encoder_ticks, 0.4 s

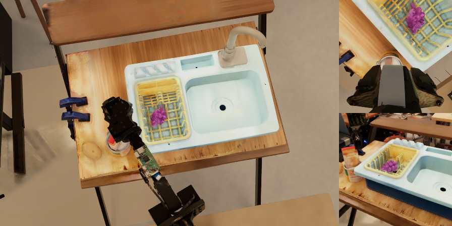R joints 22 9 -5 -4 84 63, 328 116 143, 1 -4 -100, -66 -75 3, 50. Camera 0 51 1253, 30 -5 -95, -16 -99 0
2297,2146,1993,2008,3002,2762,50

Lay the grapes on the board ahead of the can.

2160,2159,1990,2027,2984,2738,51
